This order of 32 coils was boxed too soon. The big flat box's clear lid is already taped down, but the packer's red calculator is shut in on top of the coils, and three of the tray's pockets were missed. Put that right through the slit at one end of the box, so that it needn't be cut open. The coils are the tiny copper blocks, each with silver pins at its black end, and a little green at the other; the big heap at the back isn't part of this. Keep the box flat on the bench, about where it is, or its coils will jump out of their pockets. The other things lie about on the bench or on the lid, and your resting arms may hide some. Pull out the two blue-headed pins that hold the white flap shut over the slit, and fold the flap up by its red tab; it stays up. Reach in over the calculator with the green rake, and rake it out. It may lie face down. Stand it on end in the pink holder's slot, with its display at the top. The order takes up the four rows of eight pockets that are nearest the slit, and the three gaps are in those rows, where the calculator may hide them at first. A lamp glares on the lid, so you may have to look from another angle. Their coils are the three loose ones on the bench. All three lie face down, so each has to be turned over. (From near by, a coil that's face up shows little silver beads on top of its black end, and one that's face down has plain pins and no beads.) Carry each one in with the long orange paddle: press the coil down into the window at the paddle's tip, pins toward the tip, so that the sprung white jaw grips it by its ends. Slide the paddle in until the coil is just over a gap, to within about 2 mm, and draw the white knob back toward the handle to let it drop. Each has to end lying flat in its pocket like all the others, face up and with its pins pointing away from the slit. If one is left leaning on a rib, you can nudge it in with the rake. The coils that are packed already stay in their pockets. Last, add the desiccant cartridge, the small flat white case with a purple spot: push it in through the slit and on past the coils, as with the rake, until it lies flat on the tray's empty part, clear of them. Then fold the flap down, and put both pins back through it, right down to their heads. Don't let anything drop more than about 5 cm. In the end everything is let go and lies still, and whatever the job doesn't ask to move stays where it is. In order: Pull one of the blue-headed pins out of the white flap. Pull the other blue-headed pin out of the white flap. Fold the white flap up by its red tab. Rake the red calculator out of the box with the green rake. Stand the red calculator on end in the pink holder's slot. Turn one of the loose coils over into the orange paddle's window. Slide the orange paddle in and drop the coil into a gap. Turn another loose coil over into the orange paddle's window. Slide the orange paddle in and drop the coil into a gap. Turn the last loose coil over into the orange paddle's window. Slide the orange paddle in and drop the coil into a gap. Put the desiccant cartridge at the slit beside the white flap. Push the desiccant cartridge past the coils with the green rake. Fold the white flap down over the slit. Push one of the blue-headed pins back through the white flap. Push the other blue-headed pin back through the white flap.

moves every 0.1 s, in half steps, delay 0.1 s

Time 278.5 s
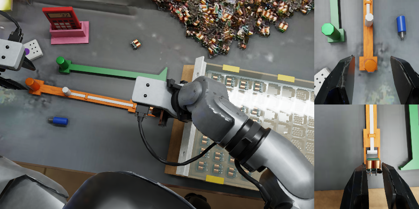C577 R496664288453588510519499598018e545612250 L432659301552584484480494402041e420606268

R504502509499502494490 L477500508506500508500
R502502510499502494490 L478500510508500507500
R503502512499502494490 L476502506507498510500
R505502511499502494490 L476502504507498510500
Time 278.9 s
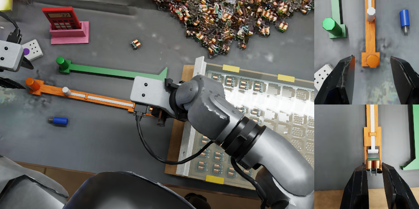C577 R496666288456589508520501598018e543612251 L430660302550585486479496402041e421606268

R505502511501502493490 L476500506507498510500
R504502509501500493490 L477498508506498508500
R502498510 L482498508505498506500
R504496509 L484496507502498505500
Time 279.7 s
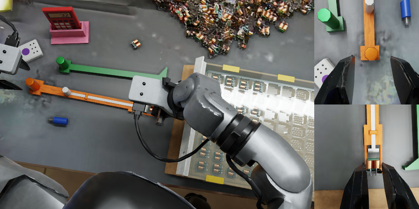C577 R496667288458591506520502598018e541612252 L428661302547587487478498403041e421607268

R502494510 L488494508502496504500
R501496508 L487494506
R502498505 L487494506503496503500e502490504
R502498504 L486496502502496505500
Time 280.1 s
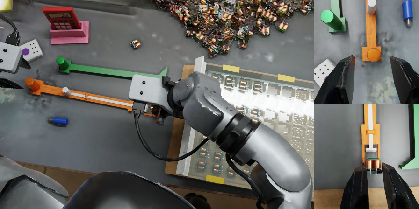C577 R496667289459591507520501598018e541612252 L428661302548587487478498403041e421607268

L490492507503496503500
L490492507
L489492509504496505500
L488494508504496505500
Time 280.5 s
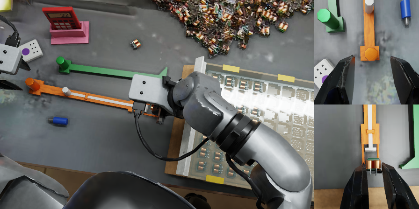C577 R496667289459591507520501598018e541612252 L428661302547587487478498403041e421606269

L489494505
L487492506502496504500
L487492506
L488492508503496503500
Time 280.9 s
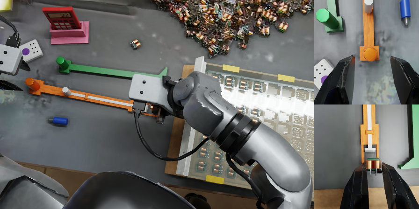C577 R496666289459591508520501598018e541612252 L428661302547587487478498403041e421606268

L488494508503496503500
L488494508503496503500
L488494508504496505500
L488494508504496505500
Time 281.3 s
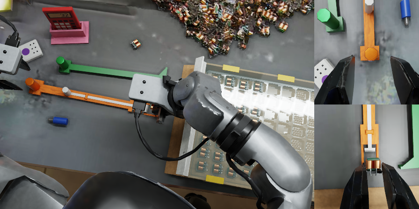C577 R496666290459591508520501598018e541612252 L428661302547587487478498403041e421606269

L490494507503496503500
L488494508502496504500
L488494508502496504500
L488494508504496505500
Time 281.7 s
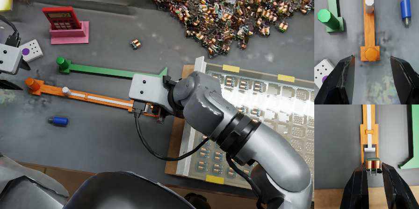C577 R496666290459591508520501598018e541612252 L429661302548587487477498403041e421606269

L485494505502496505500
L486494504502496505500
L487494506502496504500
L487494506502496504500
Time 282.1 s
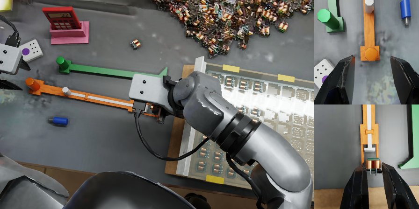C577 R496666290459591508520501598018e541612252 L428661302547587487477498403041e421606269

L488494508504496505500
L487494506504496505500
L487494506502496505500
L488492508503496503500
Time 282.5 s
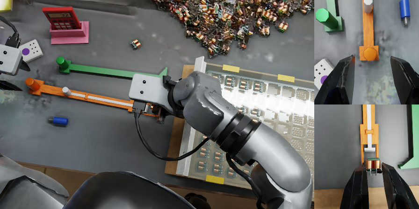C577 R496666290459591508520501598018e541612252 L428661302547587487477498403041e421606268

L488492508503496503500
L488492508503496503500
L489492509503496503500
L491492509503496503500
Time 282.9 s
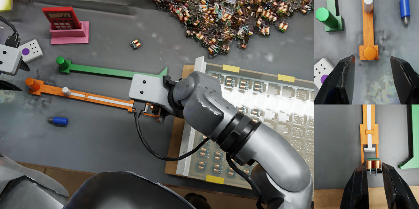C577 R496666290459591508520501598018e541612252 L428661302547587487478497403041e421606269

L489494509503496503500
L488494508504496505500
L488492508504496505500
L487492506502496505500
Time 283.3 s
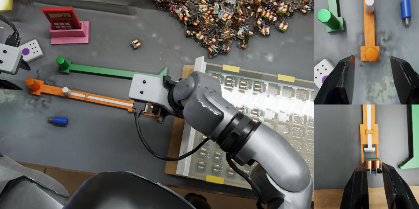C577 R496666290459591508520501598018e541612252 L428661302547587487478498403041e421606269

L488492508503496503500
L488492508504496505500
L489492509504496505500
L490492507
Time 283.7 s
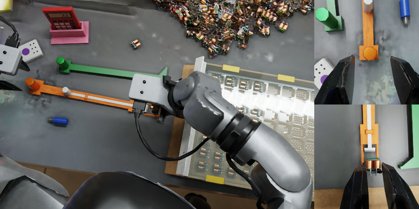C577 R496666290459591508520501598018e541612252 L428661302547587487477497403041e421606268

L488494508503496503500
L488494508
L488492508503496503500
L488492508503496503500
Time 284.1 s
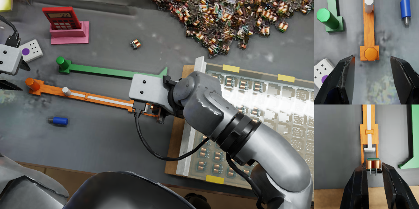C577 R496666290459591508520501598018e541612252 L428661302547587487478498403041e421606269

L489492509503496503500
L489492509503496503500
L489494509504496505500
L488494508504496505500
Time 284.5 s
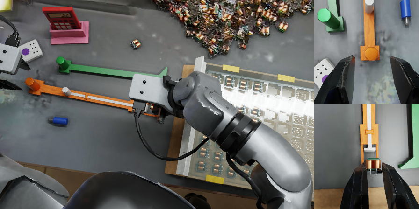C577 R496666290459591508520501598018e541612252 L428661302547587487478498403041e421606269

L489494505502496505500
L487494506502496505500
L487494506502496504500
L485494507502496504500
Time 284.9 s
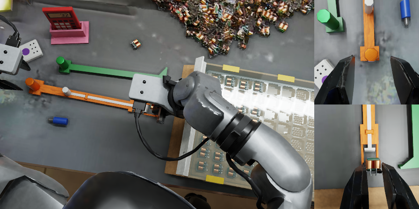C577 R496666290459591508520501598018e541612252 L429661302547587487478498403041e421606269

L485494507502496505500
L485494507504496505500
L486494504502496505500
L487494506502496505500
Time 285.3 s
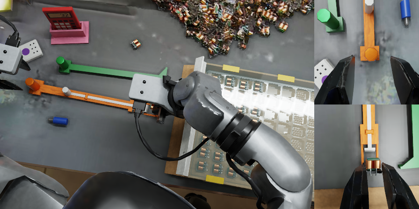C577 R496666290459591508520501598018e541612252 L428661302547587487478498403041e421606269

L487494506
L487492506503496503500
L487492506504496505500
R496502500 L490502507504496505491
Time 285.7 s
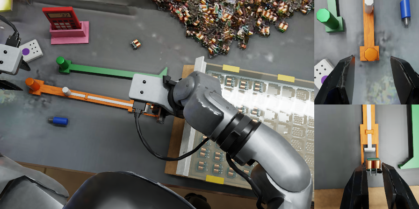C577 R496666290459591508520501598018e541612252 L428661302547587487478497403041e421606269

R495502498 L495510509503496503491
R493504499 L494516507502496504494
R493504499 L491518504502496505500
R493506499 L489514505503496507500
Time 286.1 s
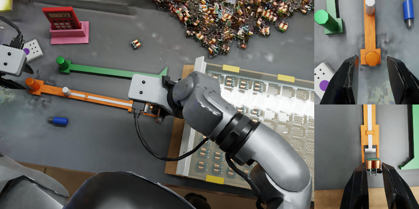C577 R496666289459591507519501598018e541612252 L430664302548587487478498403033e421608269

R495506498 L491512504502498505500
R495506498 L493512503
R494506496 L491512504502496505500
R496508495498498501490 L486508504502496505500
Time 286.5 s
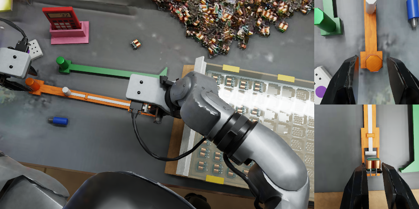C577 R495667290459591508519500598018e540612253 L431667302548587487478498403032e422609269

R498506496 L488504503502496505500
R498508496 L489504505502496505500
R498512496 L489504505502498505500
R498514496 L489506505501498506500
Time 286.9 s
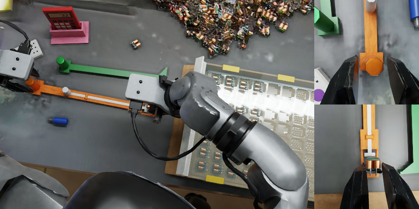C577 R495667290459591508519500598018e540612253 L431669302548587488478498403032e422610269

R498514495 L491506504502496505500
R499512494 L488504503502496505500
R499514494 L488500503
R499516494 L485498505
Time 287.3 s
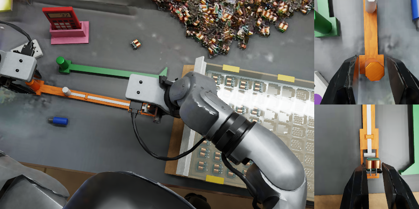C577 R494668290459591508519500598018e540613253 L432670301547587488478498403032e422611269

R498516495 L485496507
R498516495 L487496506
R498518495 L487496506
R499518494 L486496504
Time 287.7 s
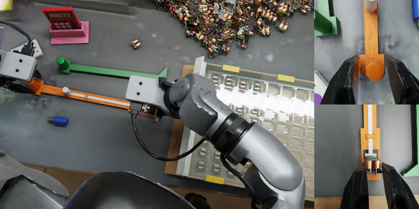C577 R494669290458591507519501598018e539613252 L432670302548587488478499403032e422611269

R499512494 L485496505502496505500
R498508496 L485496505502496504500
R498508495 L485496505501496506500
R500508496 L485494507502496505500
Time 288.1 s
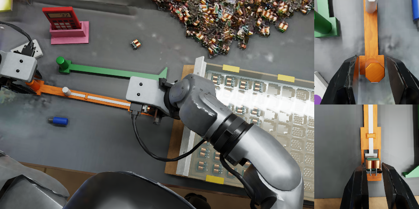C577 R494670290458591507519501598018e539614252 L432670301548587488478499402032e422611269

R499506494 L487494506
R498506495 L485496505
R499508494 L484494507502496505500
R499508494 L483494506502496505500
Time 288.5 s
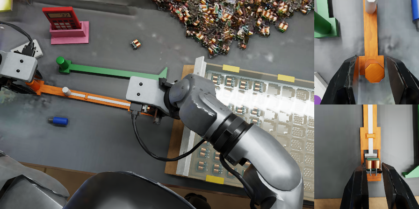C577 R494670290458591507519501598018e539614252 L432670301548587488478498403032e422611269

R499506494 L485494507502498505500
R499506494 L485494507
R499506494 L485494507
R499506494 L485496505502496505500
R499508494 L485496507502496504500
R500506496 L485496505
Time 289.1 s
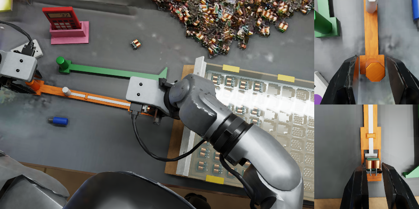C577 R494671290458591507519501598018e539614252 L432670302547587488478498403032e422611269

R498504496 L484494507502496505500
L485494507502496505500
L487494506502496505500
L485496505502496505500
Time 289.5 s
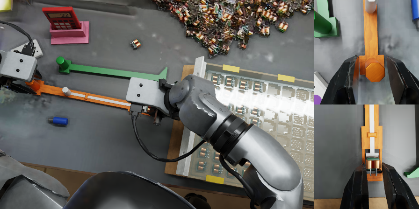C577 R494671289459591507519501598018e539614252 L432670302548587487478498403032e422611269

L485496505502498505500
L485496505
L485496505
L487496506
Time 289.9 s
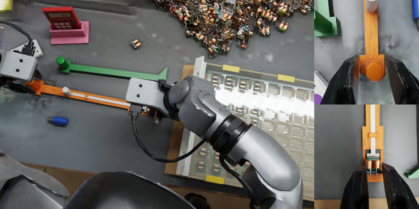C577 R494671289459591507519501598018e539614252 L432670302547587488477498403032e422611269

L486496504502496504500
L485496507502496504500
R500504500 L487496506502496504500
R501506502 L485494507502496505500
R501508502 L485494507502496505500
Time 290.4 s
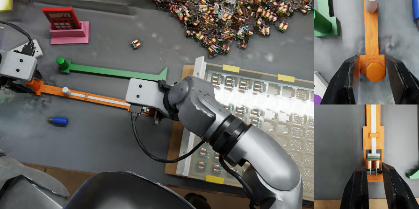C577 R494672289459591507518501598018e539615252 L432670302548587487478498403032e422611269

R502510504 L485494507502496505500
R501512502 L485496505502496504500
R502512504 L485496505502496504500
R503512503 L485494507504496505500
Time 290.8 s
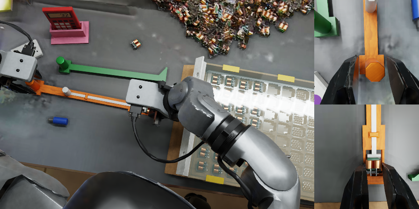C577 R494673289459591507519501598018e538615252 L432670301547587487478498403032e422611269

R503512503 L488494508504496505500
R503510501 L490494507
R504506500 L488494508
R504506500499502498514 L485494507
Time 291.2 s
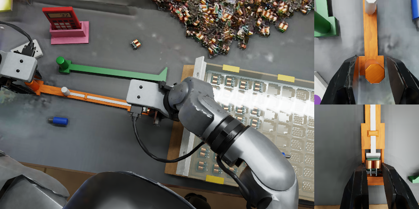C577 R494674289458591507518501598018e538616252 L432670301547587487478498403032e422611269

R504506498499502498510 L485494507502496504500
R504506500499502498507 L485494507
R507506501 L485494507503496503500
R507506501 L487494506503496503500
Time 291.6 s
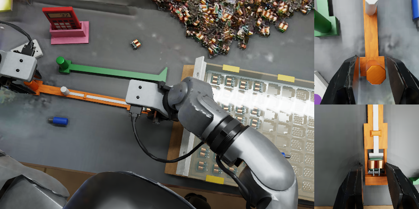C577 R494674289458590507518501598027e538616252 L432670301547587487478498403032e422611269

R506506499 L488494508503496503500
R506500499 L488494508503496503468
R506494499 L488494508503496503468
R504488498 L489494509504496505482
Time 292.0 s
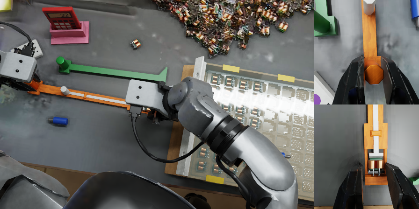C577 R494674289458591507518501598027e538616252 L432670301547587487477498403018e422611269

R504484500 L488494508503496503483
R503482503 L487494506502496504483
R501482502 L485494507502496505490
R499486503 L488494508503496503490
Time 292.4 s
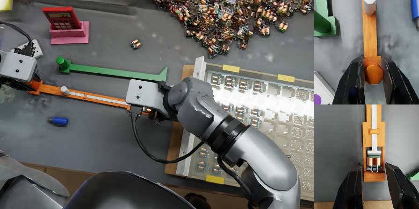C577 R494673289460591507518500598027e538615252 L432670301547587487477498403018e422611269

R501486502500502500508 L488494508502496504490
R503486503500502500508 L485494507502496504490
R503482501501500502505 L488494508503496503490
R505482502 L488492508504496505490
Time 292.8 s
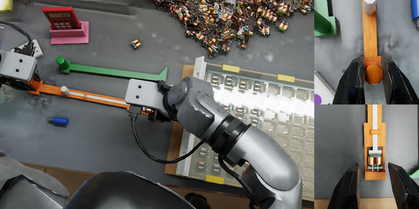C577 R495671289460591507518500598034e539614252 L432670301547587487478498403018e422611269

R503482503 L488492508504496505490
R503484501 L488492508
R503484501 L488492508
R504482500 L486492508503496503490
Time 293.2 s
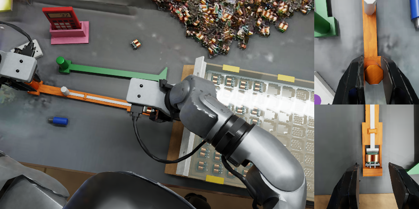C577 R495670289460591508518500598035e540613252 L432670301547587487477498403018e422610269

R503482503 L486490508
R503486503 L486492508503496503490
R501490502 L489490509503496503490
R501492502 L489490509503496503490
